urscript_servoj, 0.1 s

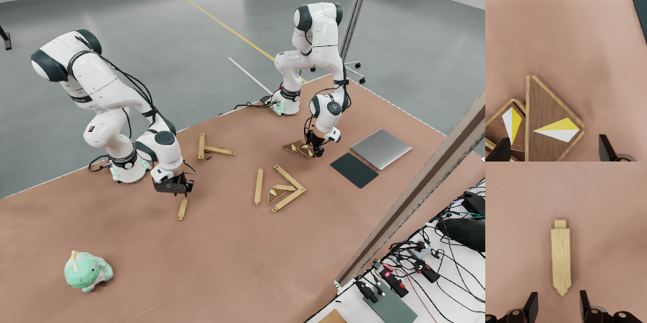R joints 48 -12 -25 -163 -11 152 69, 323 -373 102, 0 0 -100, -60 -80 0, 45. L joints -20 13 -2 -140 -2 142 -96, 393 363 46, -20 4 -98, 95 -24 -20, 85. Camera 1061 -512 1104, -56 36 -75, 53 85 1
servoj([0.8293, -0.2149, -0.4403, -2.8484, -0.1926, 2.6506, 1.2129]) # right
rq_move(126) # right
servoj([-0.3558, 0.2324, -0.0384, -2.4520, -0.0412, 2.4843, -1.6695]) # left
rq_move(13) # left

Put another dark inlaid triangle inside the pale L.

rq_move(127) # right
servoj([-0.3598, 0.2487, -0.0356, -2.4666, -0.0273, 2.5167, -1.6723]) # left
rq_move(12) # left
